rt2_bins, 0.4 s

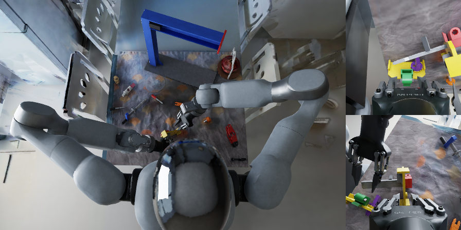R 291 23 105, -21 43 -88, 92 40 -3, 26. L 181 9 80, 0 -72 -70, 100 0 0, 48. Camera -8 28 1217, 31 1 -95, 2 -100 -1

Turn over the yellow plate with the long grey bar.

0 126 133 126 127 128 139 188 128 128 128 128 128 128 134
